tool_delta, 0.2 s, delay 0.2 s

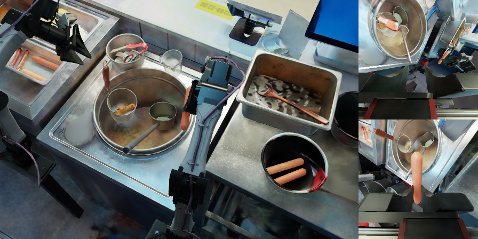R 27 919 579, -34 78 52, 89 44 -7, 20. L -336 897 778, 69 72 11, 72 -69 3, 46. Camera 1218, 0 86 51, 100 0 0

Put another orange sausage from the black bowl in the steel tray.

R503373571534499535480 L437577570468476520505
